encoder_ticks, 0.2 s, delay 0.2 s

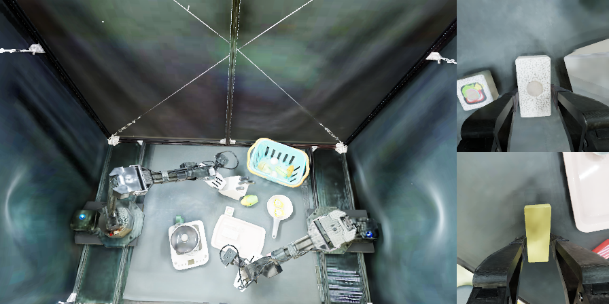R joints 25 21 11 -1 59 61, -184 -103 36, 2 -3 -100, 83 -56 3, 25. L joints 25 23 11 11 41 -37, 220 64 19, 21 -16 -97, -59 -80 0, 36. Camera -212 12 1258, 43 -1 -90, 3 -100 3
2336,2289,2169,2042,2721,2744,25,2335,2314,2178,2174,2515,1628,36

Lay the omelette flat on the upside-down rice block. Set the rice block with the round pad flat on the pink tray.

2232,2261,2117,2046,2790,2566,14,2335,2314,2179,2175,2514,1628,28
